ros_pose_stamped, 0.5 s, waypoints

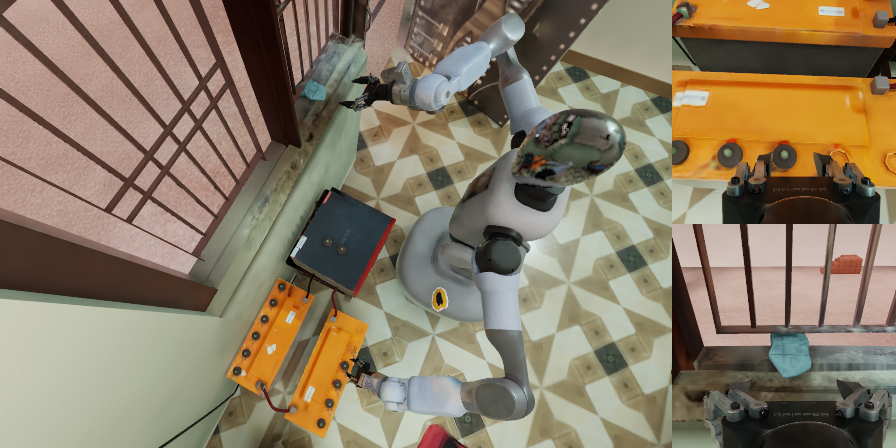R 616 -110 972, 89 0 -46, 0 -100 0, 95. L 210 680 441, 51 3 -86, 7 -100 1, 47. Camera 323 569 1846, 13 -28 -95, -90 -44 0
right_pose: {position: {x: 0.6157, y: -0.1100, z: 0.9722}, orientation: {x: 0.855, y: 0.000, z: 0.518, w: 0.001}}
right_gripper: {position: 0.0953}
left_pose: {position: {x: 0.2104, y: 0.6798, z: 0.4413}, orientation: {x: -0.964, y: -0.034, z: -0.262, w: 0.006}}
left_gripper: {position: 0.0474}

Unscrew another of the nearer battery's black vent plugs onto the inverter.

right_pose: {position: {x: 0.6159, y: -0.1098, z: 0.9720}, orientation: {x: 0.856, y: 0.002, z: 0.516, w: 0.001}}
right_gripper: {position: 0.0955}
left_pose: {position: {x: 0.2082, y: 0.6890, z: 0.4168}, orientation: {x: -0.965, y: -0.034, z: -0.259, w: 0.009}}
